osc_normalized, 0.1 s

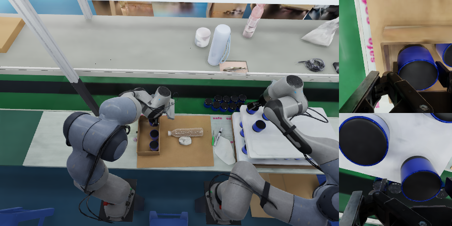R 471 -498 249, 19 5 -98, -32 95 -1, 87. L 437 119 100, -1 22 -98, -100 -4 0, 59. Camera -101 7 1218, 47 1 -88, 3 -100 1

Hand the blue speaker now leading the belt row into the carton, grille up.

[0.000, 0.000, 0.000, 0.000, 0.000, 0.000, -0.99, -0.008, -0.001, -0.032, 0.000, 0.000, 0.000, 0.57]
